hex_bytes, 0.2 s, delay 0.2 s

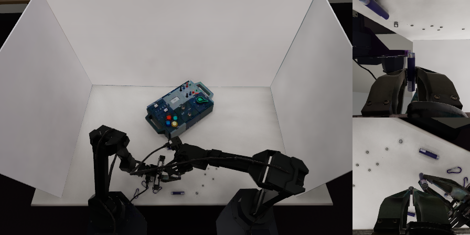R 16 916 282, 1 100 -1, -92 1 -38, 2. L -13 973 271, 96 25 -15, 15 0 99, 12. Camera 1078, -2 86 51, 100 2 0

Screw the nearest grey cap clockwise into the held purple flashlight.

7FA7FD7F98017FF2B0FFF800800800800800800FFF
